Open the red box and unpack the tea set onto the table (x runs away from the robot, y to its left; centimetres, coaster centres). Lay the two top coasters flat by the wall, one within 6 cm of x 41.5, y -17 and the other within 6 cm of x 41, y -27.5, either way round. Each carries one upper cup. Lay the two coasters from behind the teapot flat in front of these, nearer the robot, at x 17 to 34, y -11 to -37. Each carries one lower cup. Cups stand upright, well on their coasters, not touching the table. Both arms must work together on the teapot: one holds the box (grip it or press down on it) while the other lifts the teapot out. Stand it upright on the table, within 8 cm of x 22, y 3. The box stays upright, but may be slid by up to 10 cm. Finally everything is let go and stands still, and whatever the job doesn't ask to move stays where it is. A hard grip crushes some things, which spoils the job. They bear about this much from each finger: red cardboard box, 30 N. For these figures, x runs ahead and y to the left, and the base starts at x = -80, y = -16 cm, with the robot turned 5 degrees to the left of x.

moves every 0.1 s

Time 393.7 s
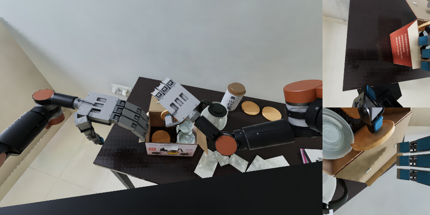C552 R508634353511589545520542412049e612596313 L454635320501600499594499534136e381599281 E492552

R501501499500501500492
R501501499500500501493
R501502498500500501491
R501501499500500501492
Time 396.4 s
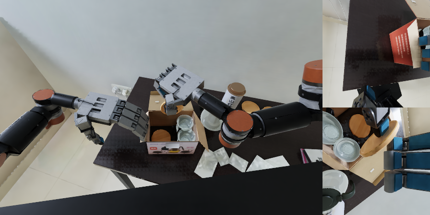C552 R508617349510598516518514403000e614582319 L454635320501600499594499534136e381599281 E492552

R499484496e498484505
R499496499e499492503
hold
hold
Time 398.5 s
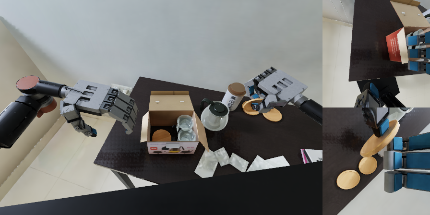C552 R603629361513597518496519402000e678554287 L451620320501600498594500534096e376596282 E492552

R560521471489504503500
R558521469488505503500
R556522467487505503500
R554522464487505504500e508486475
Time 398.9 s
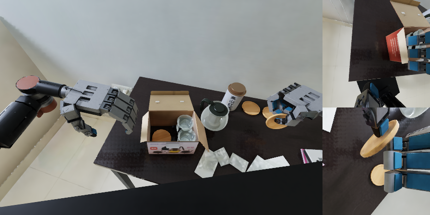C552 R631640344506600495488496401000e685547271 L451620320501600498594500534096e376596282 E492552

R544522468489505503500
R534521474491503503500
R518523485495501502500
R505524497
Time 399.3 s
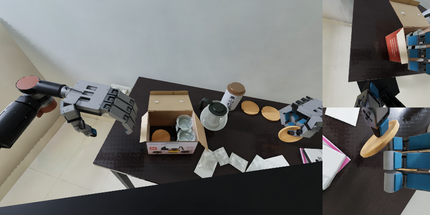C552 R643650336502599485485486402000e685546270 L451620320501600498594500534096e376596282 E492552

R500518497
R499510498
R499504500499500500516
R500501500499500500516
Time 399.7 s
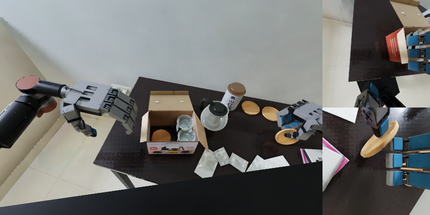C552 R643653335502599484485484402010e684549273 L451620320501600498594500534096e376596282 E492552

R504496498499506499515
R507494496498512499508
R507493497498515500511
R507493496498516499509
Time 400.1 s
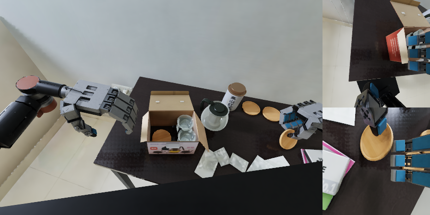C552 R646651334502598481467483407026e686548268 L451620320501600498594500534096e376596282 E492552

R502498497496520499515
R498502499496524499512
R494508500495524500518
R491514502495523500514
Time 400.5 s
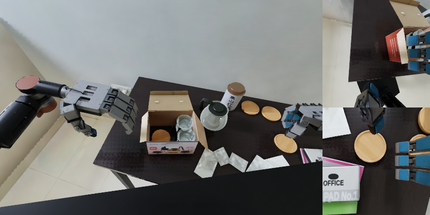C552 R646652336497597476435480426048e684552273 L450620320501600498594500534096e376596282 E492552

R493516506497513501510
R496518508498504501506
R502511512
R502505513
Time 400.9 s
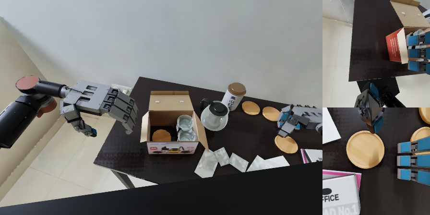C552 R645658340494596474430478432054e681558280 L450620320501600498594500534096e376596282 E492552

R503490513e500490502
R502477512e503482495
R501485508
R501496502
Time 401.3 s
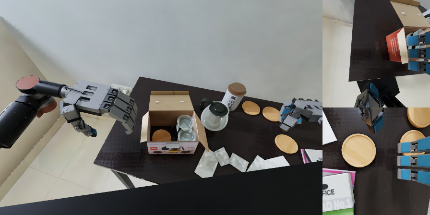C552 R646653343494597475430478432055e682554279 L450620320501600498594500534096e376596282 E492552

hold
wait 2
R482490500503490501500
R464479499506480501500
R453474498507474500500
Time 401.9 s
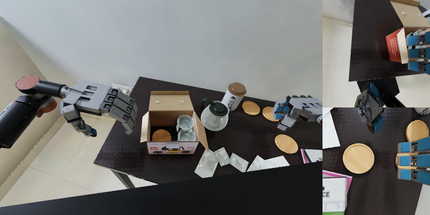C552 R635647343498598479446482418055e683552277 L451620320501600498594500534096e376596282 E492552

R442472498508470500500
R440472498508469498495
R440473498507469497495e493486513
R439474498506470497495e488484521
